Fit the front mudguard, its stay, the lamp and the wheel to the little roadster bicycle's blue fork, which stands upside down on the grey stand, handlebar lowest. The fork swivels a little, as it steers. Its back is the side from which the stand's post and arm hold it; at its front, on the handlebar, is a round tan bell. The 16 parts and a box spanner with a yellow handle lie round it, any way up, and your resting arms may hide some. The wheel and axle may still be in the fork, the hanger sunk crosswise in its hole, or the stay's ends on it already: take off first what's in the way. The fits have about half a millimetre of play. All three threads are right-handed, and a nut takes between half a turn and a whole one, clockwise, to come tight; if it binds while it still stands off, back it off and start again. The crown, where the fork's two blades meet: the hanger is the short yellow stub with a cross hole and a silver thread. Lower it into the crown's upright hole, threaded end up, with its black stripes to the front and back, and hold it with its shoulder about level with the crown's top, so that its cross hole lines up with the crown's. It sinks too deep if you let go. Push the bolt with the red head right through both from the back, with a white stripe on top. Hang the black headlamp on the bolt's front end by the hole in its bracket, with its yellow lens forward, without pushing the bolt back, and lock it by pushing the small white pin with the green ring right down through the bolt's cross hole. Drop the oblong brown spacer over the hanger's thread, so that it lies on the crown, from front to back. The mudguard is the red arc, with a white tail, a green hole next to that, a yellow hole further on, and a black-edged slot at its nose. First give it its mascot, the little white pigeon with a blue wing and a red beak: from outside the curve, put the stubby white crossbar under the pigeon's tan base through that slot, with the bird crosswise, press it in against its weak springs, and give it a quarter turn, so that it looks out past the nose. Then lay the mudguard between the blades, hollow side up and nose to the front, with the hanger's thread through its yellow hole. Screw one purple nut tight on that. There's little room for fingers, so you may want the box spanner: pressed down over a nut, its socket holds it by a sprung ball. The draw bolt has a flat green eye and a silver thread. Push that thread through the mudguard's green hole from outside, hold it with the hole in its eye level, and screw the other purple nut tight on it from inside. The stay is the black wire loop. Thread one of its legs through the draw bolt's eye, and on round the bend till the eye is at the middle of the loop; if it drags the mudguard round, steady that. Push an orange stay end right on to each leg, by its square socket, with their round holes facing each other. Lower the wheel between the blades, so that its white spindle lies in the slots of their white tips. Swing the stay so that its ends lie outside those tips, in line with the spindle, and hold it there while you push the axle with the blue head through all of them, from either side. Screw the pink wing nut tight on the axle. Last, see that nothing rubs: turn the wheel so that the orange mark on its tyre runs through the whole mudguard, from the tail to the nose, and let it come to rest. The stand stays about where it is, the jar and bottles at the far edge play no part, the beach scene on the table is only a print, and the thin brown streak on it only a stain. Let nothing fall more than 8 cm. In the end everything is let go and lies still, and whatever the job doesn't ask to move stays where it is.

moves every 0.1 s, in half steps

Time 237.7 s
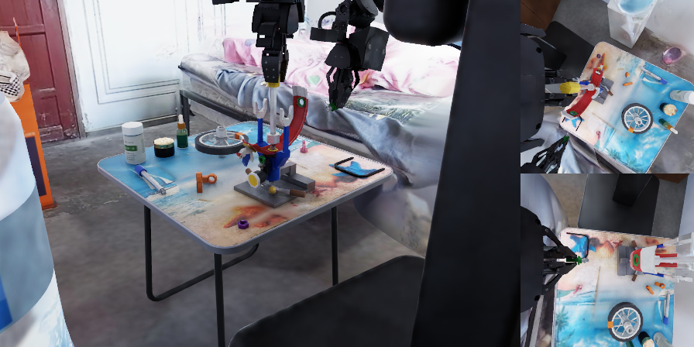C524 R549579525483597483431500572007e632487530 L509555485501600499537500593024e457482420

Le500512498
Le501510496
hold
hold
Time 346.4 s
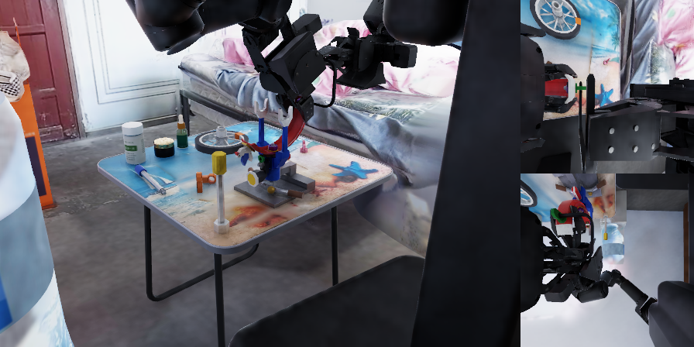C524 R533545498423500437500400501005e633487529 L524578501537587533566500425041e468514414

R481500522
R478500525
R478500525
R485498518
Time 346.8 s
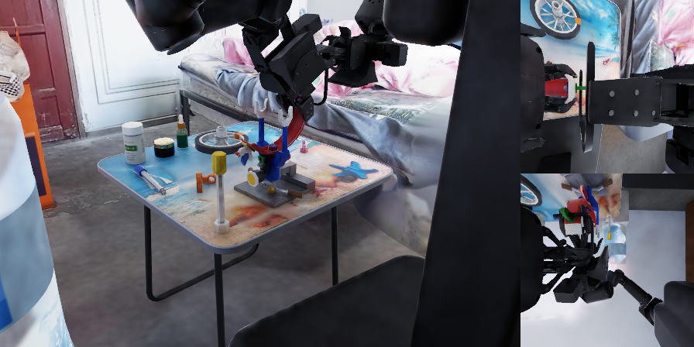C524 R529545502423500437500400501005e629488530 L524578501537587533566500425041e468514414

R488500515
R488500515
R488500515
R492500511
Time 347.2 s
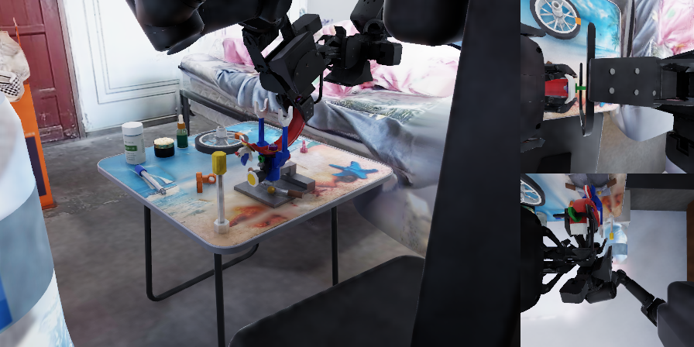C524 R527545505423500437500400500005e626488531 L524578501537587533566500425041e468514414

R492500511
R490500511
R488500513
R493500507
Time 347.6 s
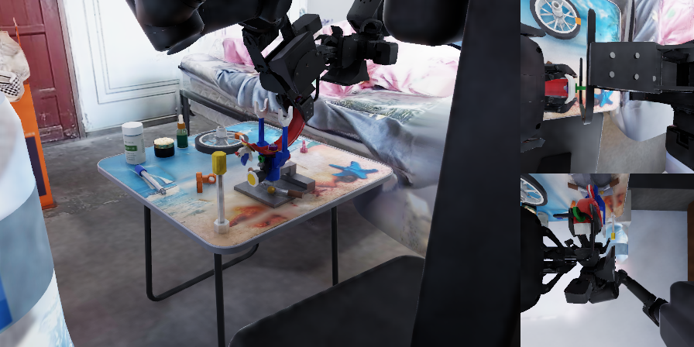C524 R525545507423500437500400500005e624488531 L524578501537587533566500425041e468514414

R497498504
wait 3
R497500504
R495500505
R502498498511500508496
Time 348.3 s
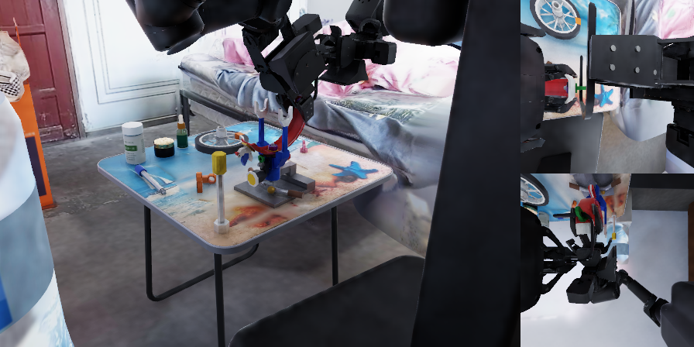C524 R525545507423500437501400499005e624488531 L524578501537587533566500425041e468514414

R510496489520500517496
R517494482525500522496
R519496478525500524496
R519498478527500524496
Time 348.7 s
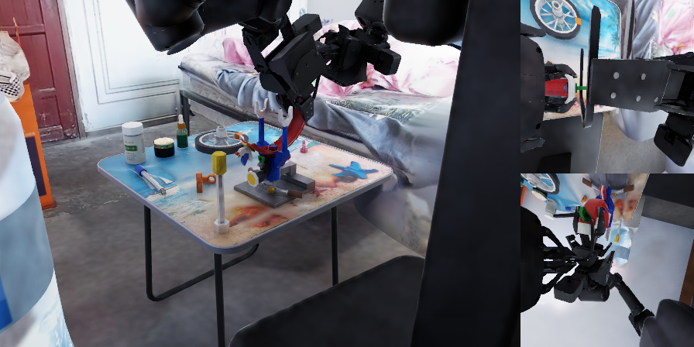C524 R527544504423500436516403480005e631487530 L524578501537587533566500425041e468514414

R519500478527500524496
R519502478527500524496
R519502478525500524496
R512502487514500514496
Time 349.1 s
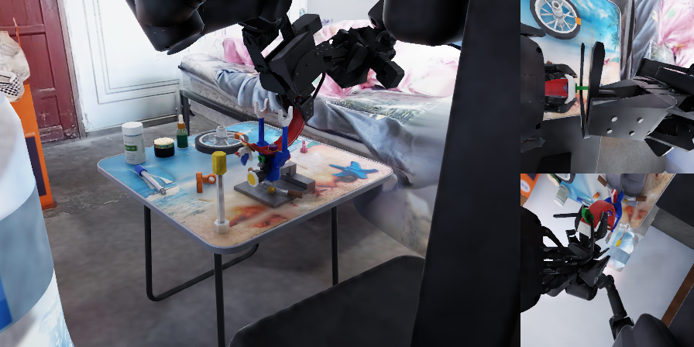C524 R530545501423500436530412464005e636487528 L524578501537587533566500425041e468514414

R510502489512500514496
R512504487516500516496
R512504485516500516496
R512504487514500514496
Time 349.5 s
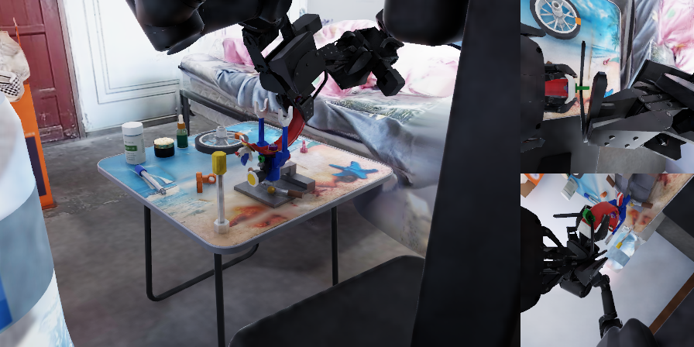C524 R532545499423499436539420455005e639488527 L524578501537587533566500425041e468514414

R510506487514502514496
R510506487514502514496
R507504491511500510496
R505502495505500505496
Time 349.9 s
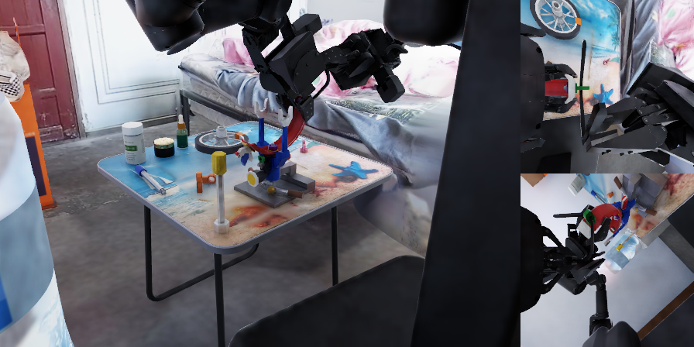C524 R534546497423499436545428447004e641489526 L524578501537587533566500425041e468514414

hold
hold
hold
hold
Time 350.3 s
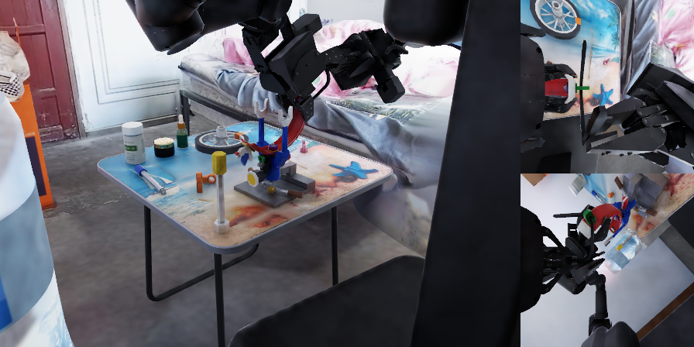C524 R534547497423499436546429447004e641489525 L524578501537587533566500425041e468514414

hold
hold
R505506493511500510496
R512512485524500519496
R514516484527500524496
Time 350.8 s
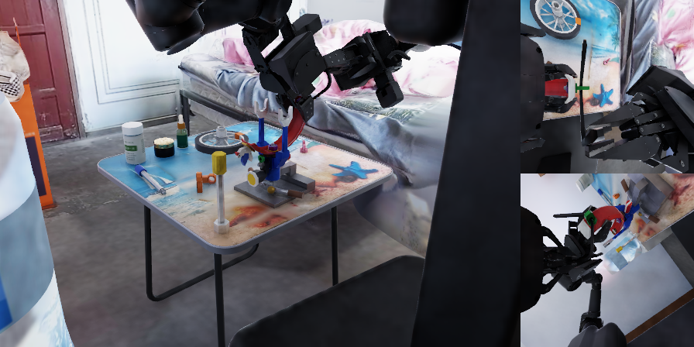C524 R536548495424499435552440439004e642490525 L524578501537587533566500425041e468514414

R514516484525500524496
R510518487525502524496
R510520487527502524496
R510522489527500524496
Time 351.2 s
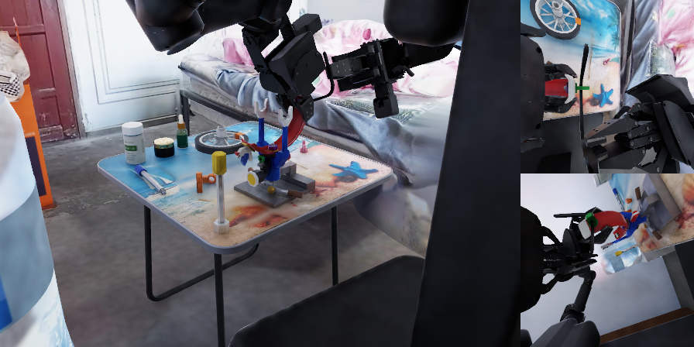C524 R538552492424499435560463430004e642494523 L524578501537587533566500425041e468514414

R508522489527500524496
R503514494516502514496
R503512496513502512496
R503514496516500514496
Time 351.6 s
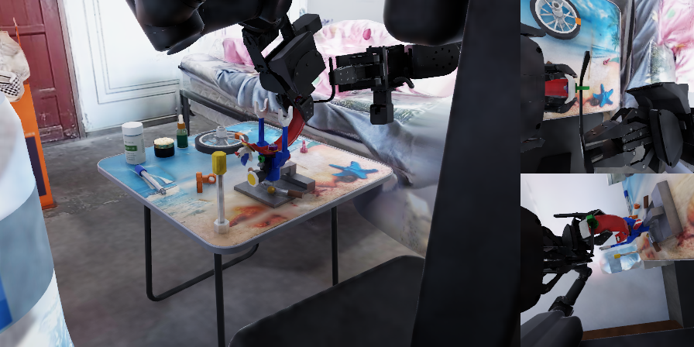C524 R540555490424498435564480426004e640497523 L524578501537587533566500425041e468514414

R503516496516500514496
R500510500509500507496
R500510500509500507496
R500514498515500512496
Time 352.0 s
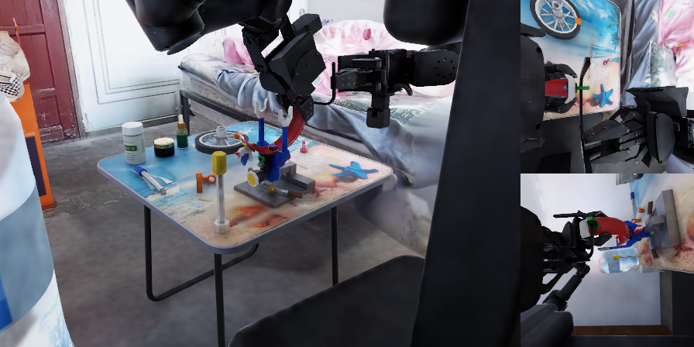C524 R540557489424498435565491425004e639500522 L524578501537587533566500425041e468514414

R500516498516502514496
R498512500511502510496
R498506502
Re505506495
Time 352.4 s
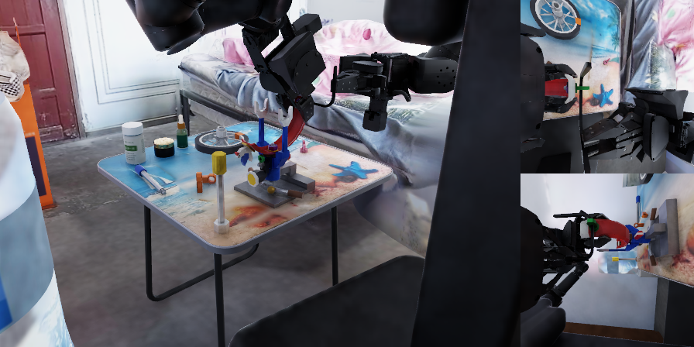C524 R540558489424498435565500424004e638502522 L524578501537587533566500425041e468514414

hold
hold
hold
hold
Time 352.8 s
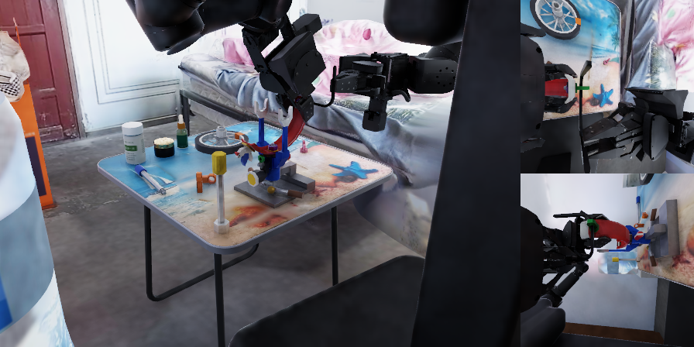C524 R540558489424498435565500424005e638503521 L524578501537587533566500425041e468514414

R497502504
R493502507
R488502513
R486500516
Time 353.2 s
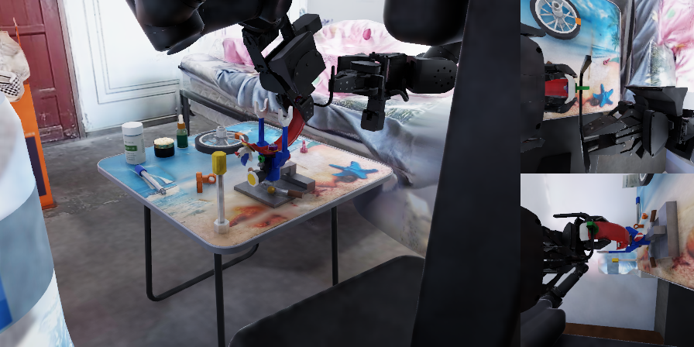C524 R540558490424498435565499424005e638503521 L524578501537587533566500425041e468514414

R488500515
R488500513
R488502513
R488500513
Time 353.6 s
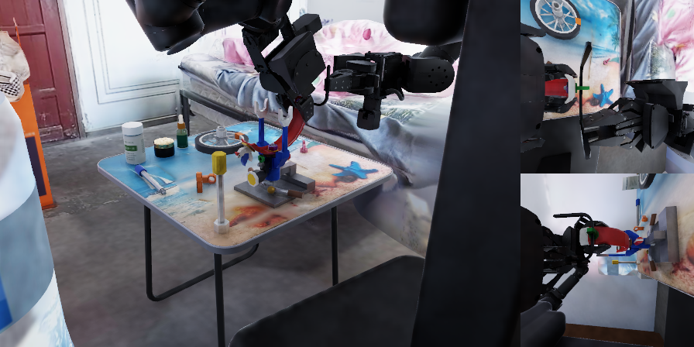C524 R537558493424498435565499424005e636504522 L524578501537587533566500425041e468514414

R490500511
R493500509
R495502505
R496500503
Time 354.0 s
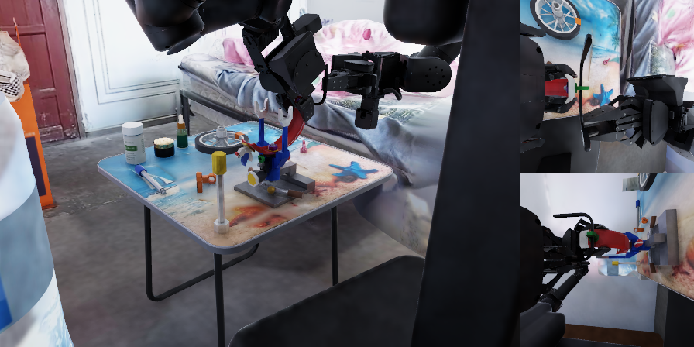C524 R537558494424498435565500424005e635504522 L524578501537587533566500425041e468514414

hold
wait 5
L500500500500500500514
L500500500500500500513
L500500500500500500512
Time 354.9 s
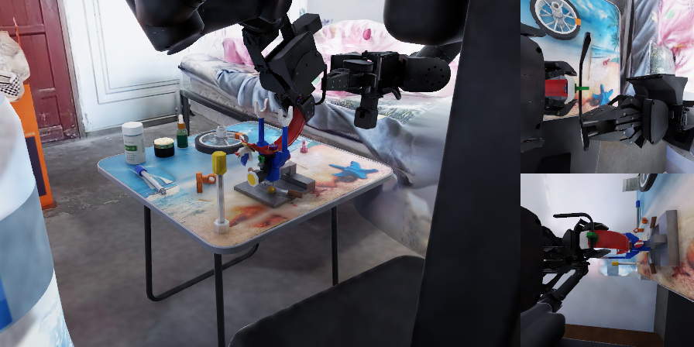C524 R536558494424498435565500424005e635504522 L524578501537587533566500425051e468514414

hold
hold
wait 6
L495490495
L489478490
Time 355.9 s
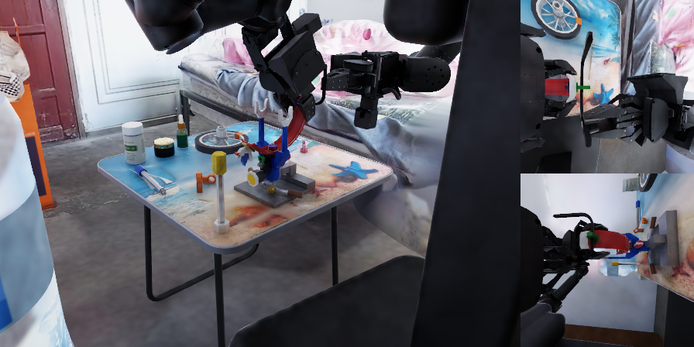C524 R536558494424498435565500424005e635504522 L524577500537587532566500425053e467513413

L482458487
L478446483
L456444482499508504484
L438446482499516508484
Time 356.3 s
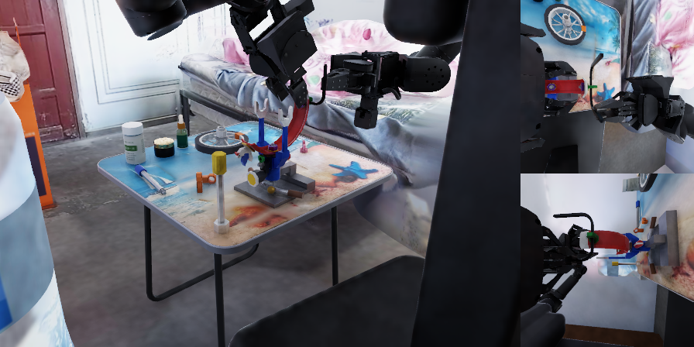C524 R536558494424498435565500424005e635504522 L517567496538588530563499422045e462507411

L441466490499512510488
L461488493499510506500e475454493
L471500492499510504500e483464494
L465500493497508506500
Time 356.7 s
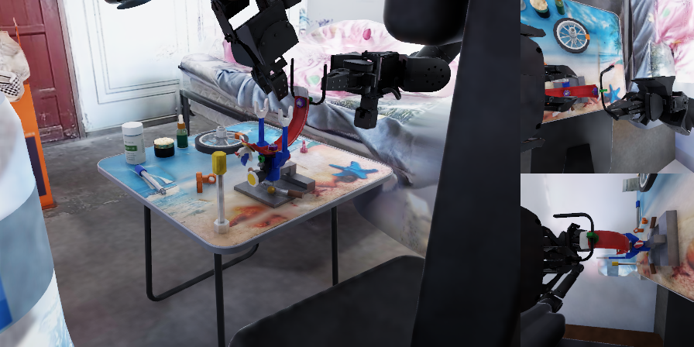C524 R536558494424498435565500424005e635504522 L510564494537589527557501418038e457499409

L469500494497508506500
L466498495499506506500
L470500496499506504500
L474506497499506504500
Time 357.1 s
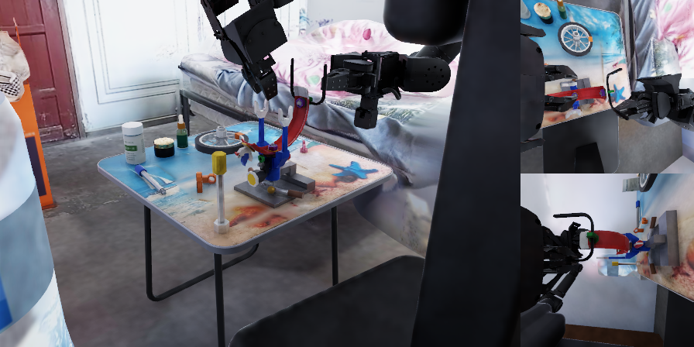C524 R536558494424498435565500424005e635504522 L505563493536590524553501415038e455495407

L473514494499506504500
L471518492497506504500
L469516494497506506500
L470516496499506506500
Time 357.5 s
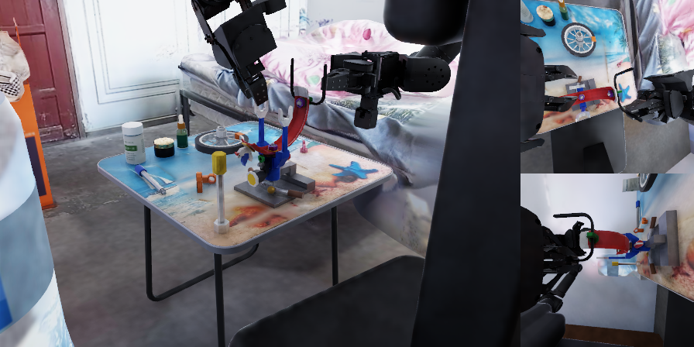C524 R536558494424498435565500424005e635504522 L500566492534592521549502413038e454493406

L471516494499508504500
L473516492497506504500
L473516494497504504500
L474516497499506504500
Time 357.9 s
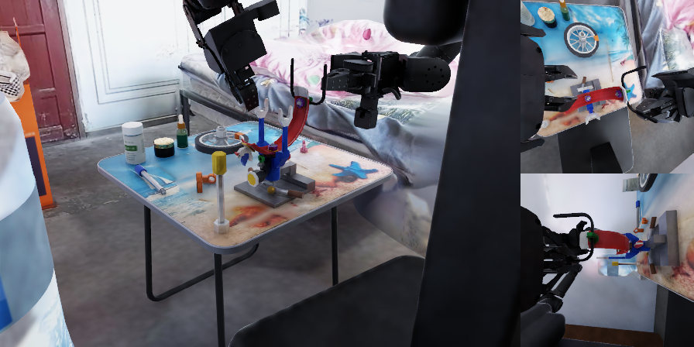C524 R536558494424498435565500424005e635504522 L495569491533593518544502410038e453492405

L471518494499506504500e496486499
L471518494497506504500e496486501
L469518494497506506500
L471518494497508506500
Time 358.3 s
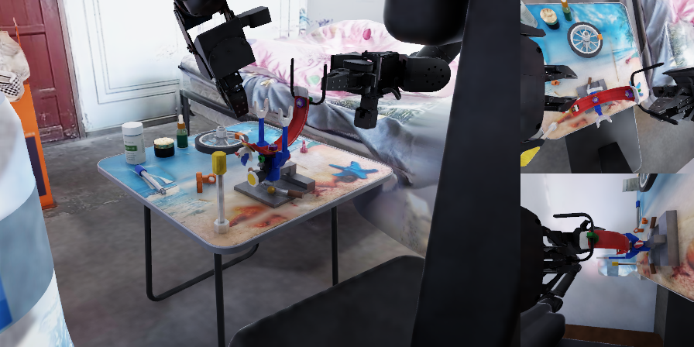C524 R536558494424498435565500424005e635504522 L489572490531594515539502408038e453490405

L474516495497506504500
L474518497499504504500
L476520495499506504500
L475522493497506504500
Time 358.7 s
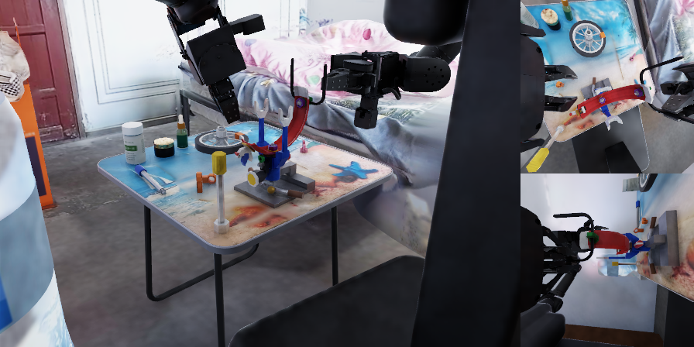C524 R536558494424498435565500424005e635504522 L485576489530594513535502406038e453490405

L473522492497506504500
L474522495499506504500
L477522493499506504500
L479522493498506502500
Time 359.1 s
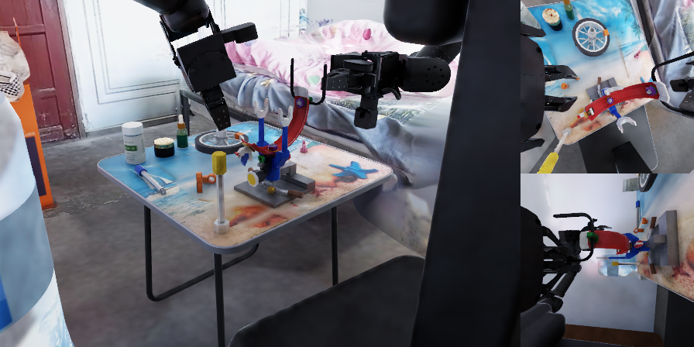C524 R536558494424498435565500424005e635504522 L480579488528595511530502405038e453490405

L481524493498504502500
L480526495497504504500
L483528494497504504500
L483528494498504502500
